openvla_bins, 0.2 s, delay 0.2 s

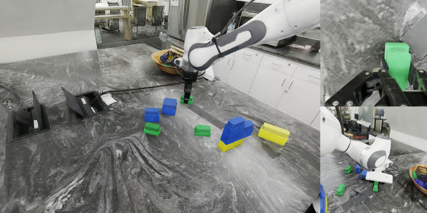R 135 -36 896, -4 82 58, -17 56 -81, 31. Camera 499, 4 -82 -57

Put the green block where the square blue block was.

140 130 108 128 128 128 0
